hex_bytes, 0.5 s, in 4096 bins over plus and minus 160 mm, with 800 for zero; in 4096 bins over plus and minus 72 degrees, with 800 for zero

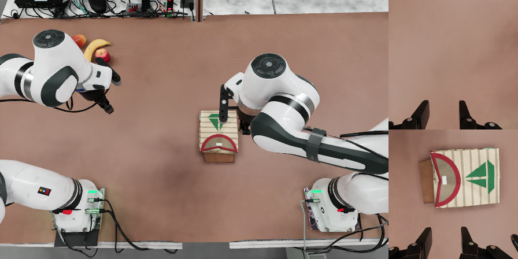R 153 763 313, 1 100 4, 7 -4 100, 40. L -343 776 389, 0 100 0, 68 0 -73, 39. Camera 1036, -2 93 36, 100 2 0

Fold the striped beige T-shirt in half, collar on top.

7FA80080380B7FB8038F18008008008008008008E2
